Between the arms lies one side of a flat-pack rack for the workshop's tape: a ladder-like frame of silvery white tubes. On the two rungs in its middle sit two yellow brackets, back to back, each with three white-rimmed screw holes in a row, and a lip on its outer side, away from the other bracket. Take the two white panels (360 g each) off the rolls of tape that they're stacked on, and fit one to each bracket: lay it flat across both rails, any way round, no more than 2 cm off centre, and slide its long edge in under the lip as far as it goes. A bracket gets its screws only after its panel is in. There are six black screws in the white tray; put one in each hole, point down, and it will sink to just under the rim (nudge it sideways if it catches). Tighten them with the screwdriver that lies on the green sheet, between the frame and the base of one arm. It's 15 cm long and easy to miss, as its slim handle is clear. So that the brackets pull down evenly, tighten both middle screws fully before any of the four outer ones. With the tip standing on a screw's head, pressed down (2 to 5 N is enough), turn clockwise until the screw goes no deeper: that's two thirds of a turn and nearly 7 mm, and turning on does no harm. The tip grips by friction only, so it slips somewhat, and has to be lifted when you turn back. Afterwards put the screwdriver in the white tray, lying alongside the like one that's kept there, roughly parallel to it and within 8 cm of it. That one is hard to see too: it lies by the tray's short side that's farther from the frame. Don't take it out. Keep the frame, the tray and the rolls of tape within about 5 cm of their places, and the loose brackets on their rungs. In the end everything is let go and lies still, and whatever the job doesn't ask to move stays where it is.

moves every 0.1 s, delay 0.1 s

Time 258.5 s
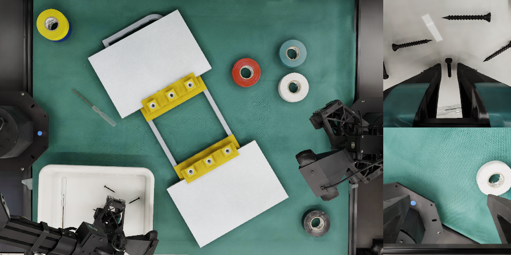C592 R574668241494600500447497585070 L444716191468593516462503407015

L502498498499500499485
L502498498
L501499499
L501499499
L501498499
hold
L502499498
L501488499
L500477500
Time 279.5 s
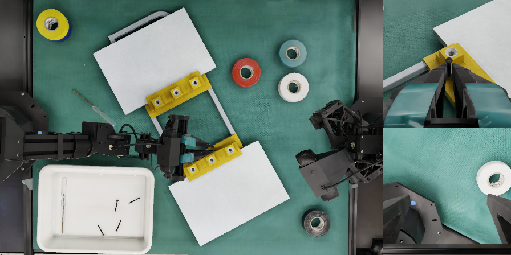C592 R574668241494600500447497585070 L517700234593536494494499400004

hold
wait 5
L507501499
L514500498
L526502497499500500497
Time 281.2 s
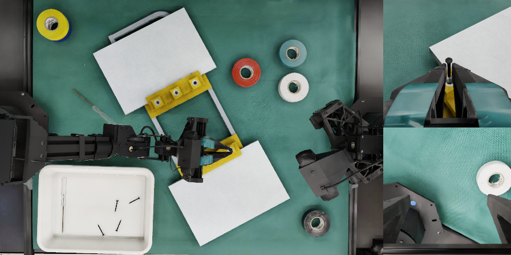C592 R574668241494600500447497585070 L528702233594535494494499400004

L500509499
L500507499
L500508499
L500508499
L500508500
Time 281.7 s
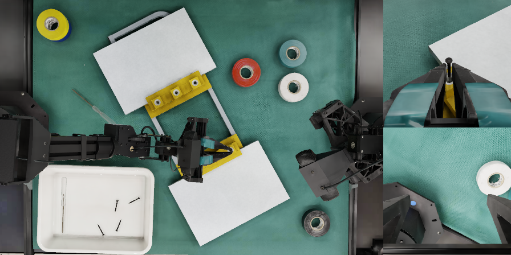C592 R574668241494600500447497585070 L528703233594535494494499400004

L500505499
L500503500
hold
hold
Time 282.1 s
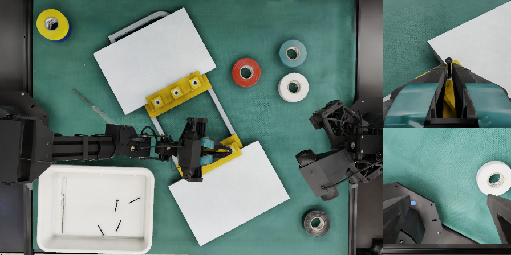C592 R574668241494600500447497585070 L528705233593536494494499400004

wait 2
L501500501500500499514
L500500501500500499511
L500500500500500500507
hold
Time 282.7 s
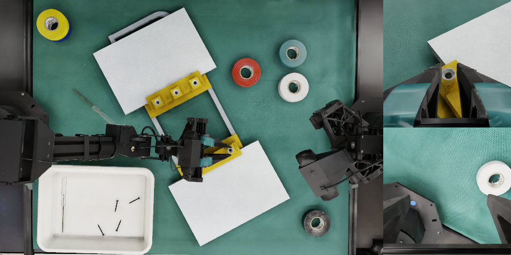C592 R574668241494600500447497585070 L528705233593535494494499400014

hold
hold
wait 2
L496491500
L491484501
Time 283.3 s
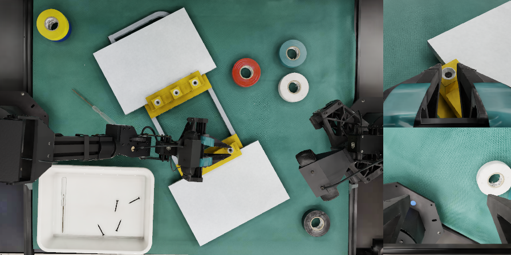C592 R574668241494600500447497585070 L528705233593536494494499400014

L469480491488495509500
L449481481475491519500
L431489466463485531500
L419498459456480539500
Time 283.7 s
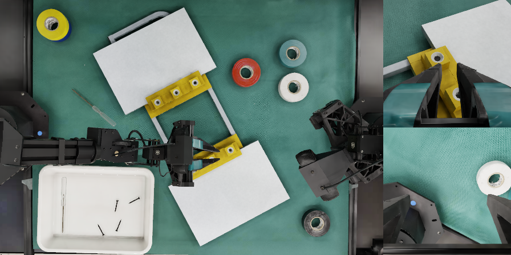C592 R574668241494600500447497585070 L514699227585552492508472404014

L413503456455475544500
L411506456457473547500
L410507457465471550500
L410507457469469554500
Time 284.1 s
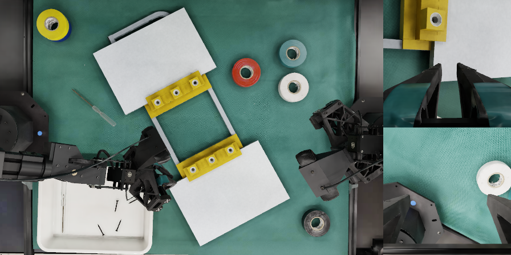C592 R574668241494600500447497585070 L485698210551583478563447443014

L413508458478471556500
L420506460484472556500
L443519471491481541500
L463538481496489528500
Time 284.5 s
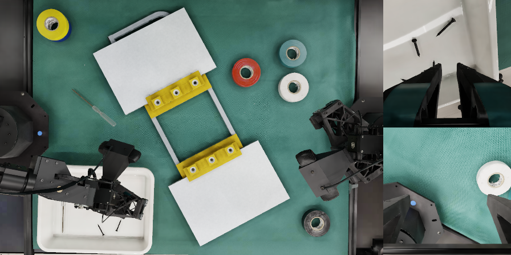C592 R574668241494600500447497585070 L461699198507594468596485478014

L481543492499495515500
L488542498500498508500
L491528501500499505500
L491517501501500504500
